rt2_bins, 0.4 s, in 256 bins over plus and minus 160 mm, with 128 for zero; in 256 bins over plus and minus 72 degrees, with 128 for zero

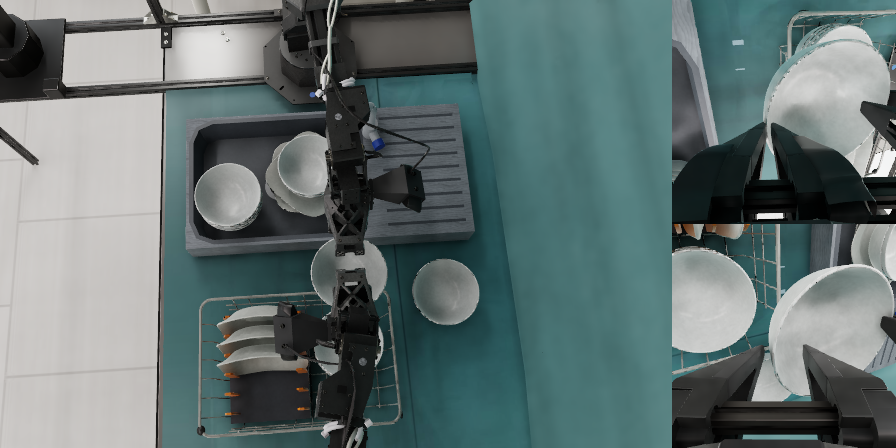R 49 -115 229, -1 42 -91, 0 91 42, 29. L 48 3 233, 0 -33 -95, 0 -95 33, 2. Camera 14 -285 1275, 2 29 -96, 100 -6 0

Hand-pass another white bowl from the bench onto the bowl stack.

0 128 128 127 128 128 128 255 128 128 128 128 128 128 255
